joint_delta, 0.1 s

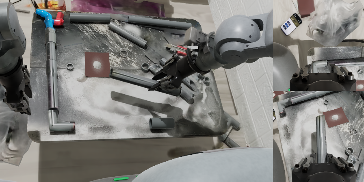R joints 62 59 -118 112 94 -21 -8, 420 -61 89, 13 38 -91, 95 -31 1, 29. L joints -88 -39 144 -118 128 -17 -39, 343 267 126, 0 -20 -98, 100 0 0, 44. Camera -6 209 841, 46 -25 -85, -12 -97 22

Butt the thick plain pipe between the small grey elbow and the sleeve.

R496527517524487504504487 L500500500500500500500501
